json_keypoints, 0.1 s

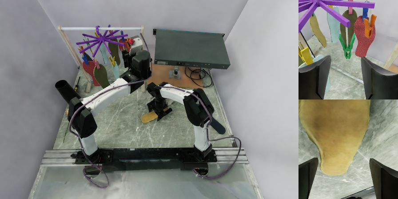R 261 -57 28, -7 -4 -100, -81 -59 8, 85. L 448 98 368, 88 48 0, 48 -88 1, 50. Camera -123 6 856, 52 -3 -85, -2 -100 2
{"right": {"points": [269.4, -51.8, 147.6, 303.0, -25.8, 23.7, 218.3, -87.5, 32.4]}, "left": {"points": [343.2, 40.3, 367.7, 465.1, 67.6, 367.9, 431.5, 128.6, 367.1]}}

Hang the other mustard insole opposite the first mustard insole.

{"right": {"points": [274.8, -67.5, 147.5, 320.1, -43.2, 26.9, 225.6, -90.6, 28.2]}, "left": {"points": [367.3, 52.7, 362.6, 489.5, 79.3, 361.6, 455.9, 141.0, 362.0]}}
